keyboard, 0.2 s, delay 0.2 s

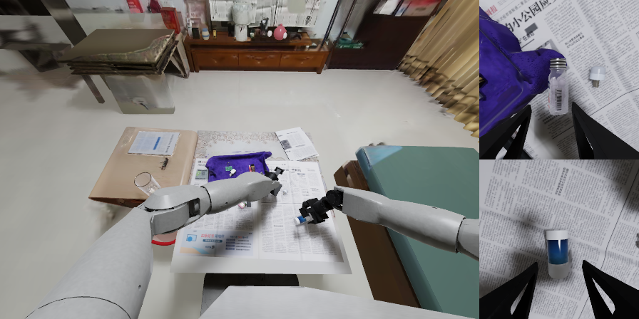R 337 862 245, -33 94 -10, -31 0 95, 64. L 173 863 401, 20 94 28, 81 0 -58, 57. Base. Camera 915, 0 83 56, 100 0 0

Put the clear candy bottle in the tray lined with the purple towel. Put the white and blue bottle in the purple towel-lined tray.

R> a1 f11 s2 L> a1 f11
